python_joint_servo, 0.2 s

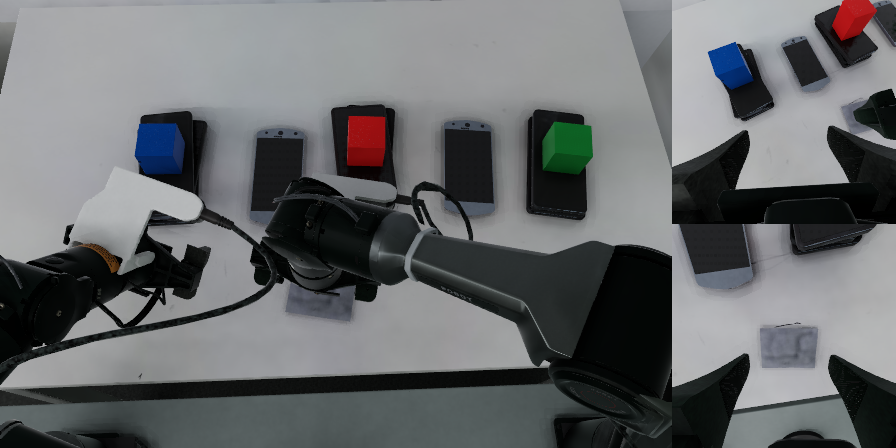R joints 60 112 -80 -6 63 72, 204 22 59, 10 -2 -99, -18 -98 1, 93. L joints -22 57 -29 -7 29 6, 230 196 118, 52 -21 -83, -38 -93 0, 93. Camera -13 11 728, 40 -2 -92, -2 -100 1
right.servo_j([1.047, 1.952, -1.393, -0.102, 1.106, 1.254])
right.gripper.move(0.093)
left.servo_j([-0.388, 1.003, -0.504, -0.119, 0.515, 0.102])
left.gripper.move(0.093)

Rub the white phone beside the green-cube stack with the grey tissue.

right.servo_j([1.014, 1.986, -1.381, -0.073, 1.065, 1.200])
left.gripper.move(0.094)
